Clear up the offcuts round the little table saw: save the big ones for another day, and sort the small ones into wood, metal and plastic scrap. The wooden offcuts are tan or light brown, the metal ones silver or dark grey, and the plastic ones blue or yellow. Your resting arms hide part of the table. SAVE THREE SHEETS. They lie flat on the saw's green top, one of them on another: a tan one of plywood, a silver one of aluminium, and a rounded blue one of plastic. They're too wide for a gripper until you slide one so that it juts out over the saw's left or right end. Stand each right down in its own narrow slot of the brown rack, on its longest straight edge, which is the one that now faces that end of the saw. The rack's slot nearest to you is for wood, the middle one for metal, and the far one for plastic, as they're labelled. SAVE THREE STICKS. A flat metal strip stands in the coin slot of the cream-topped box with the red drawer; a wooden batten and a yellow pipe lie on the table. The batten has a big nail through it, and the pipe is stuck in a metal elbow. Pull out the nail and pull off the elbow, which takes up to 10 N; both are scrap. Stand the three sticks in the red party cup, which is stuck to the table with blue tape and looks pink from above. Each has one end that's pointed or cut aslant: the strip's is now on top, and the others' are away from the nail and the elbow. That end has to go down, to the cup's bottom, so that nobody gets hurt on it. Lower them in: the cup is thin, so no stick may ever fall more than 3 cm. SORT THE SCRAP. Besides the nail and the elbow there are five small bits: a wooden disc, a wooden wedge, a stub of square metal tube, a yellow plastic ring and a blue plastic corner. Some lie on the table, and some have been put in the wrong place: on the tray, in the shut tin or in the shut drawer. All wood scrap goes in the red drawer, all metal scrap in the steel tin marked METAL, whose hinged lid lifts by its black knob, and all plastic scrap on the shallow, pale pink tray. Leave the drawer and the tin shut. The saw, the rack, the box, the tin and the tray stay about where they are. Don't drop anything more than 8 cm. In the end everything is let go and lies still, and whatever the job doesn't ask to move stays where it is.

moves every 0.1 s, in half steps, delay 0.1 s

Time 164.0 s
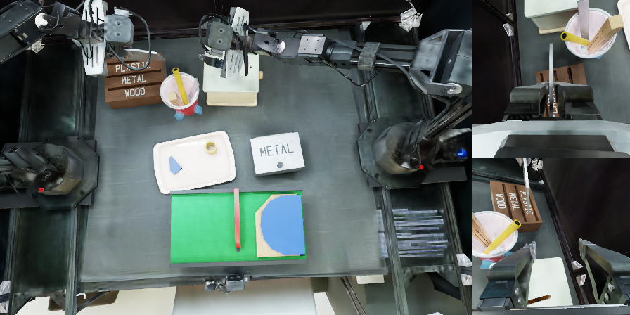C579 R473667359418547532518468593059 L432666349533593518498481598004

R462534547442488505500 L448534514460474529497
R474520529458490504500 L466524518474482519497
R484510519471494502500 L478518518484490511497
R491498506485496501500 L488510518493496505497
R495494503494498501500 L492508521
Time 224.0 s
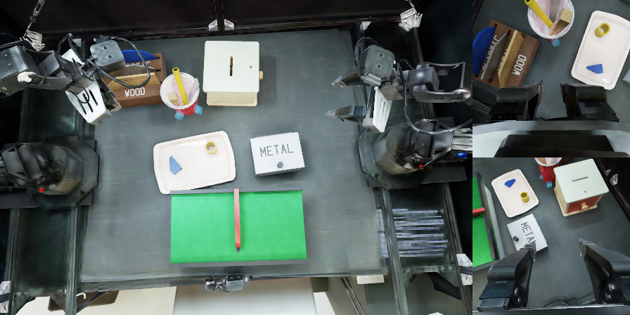C579 R548652313431570518526501596059 L430662315526595516448500586022

R492518500500498492500
R492518500498498491500
R492520498498496491500
R492518498500496492500
R491518502500498490500
R491520502500498490500
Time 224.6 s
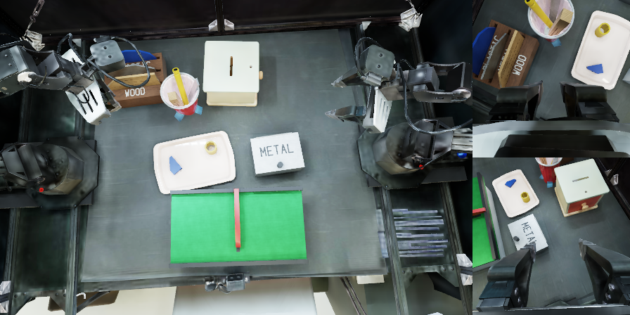C579 R548651313431570518526501597059 L430662315526595516448500586022

R491518502500498492500
R492518500500498492500
R492518500498498491500
R492518498498498491500
R492518500500498492500
R492518500500498492500
R492518500500498492500
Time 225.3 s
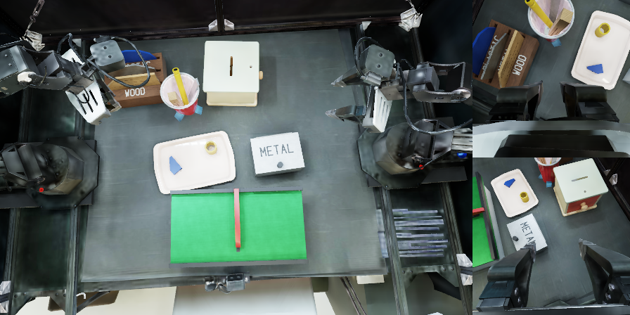C579 R548652313431570518526501596059 L430662315526595516448500586022

done
